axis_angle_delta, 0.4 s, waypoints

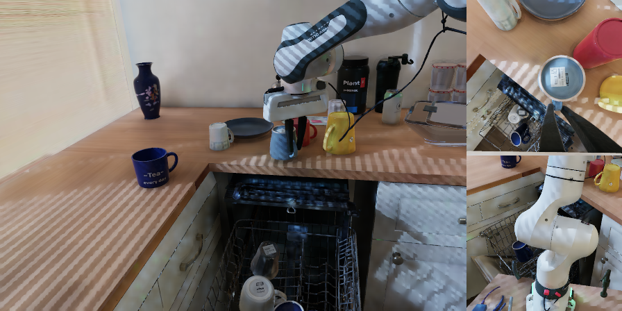R 671 -33 56, 0 1 -100, -16 -99 -1, 14. Camera -45 602 456, 79 -46 -40, -53 -85 -7

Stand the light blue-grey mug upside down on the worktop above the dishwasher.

position: 0.0 0.0 -1.1; rotation: 0.77 -0.63 0.05 0.7; gripper: 0.0
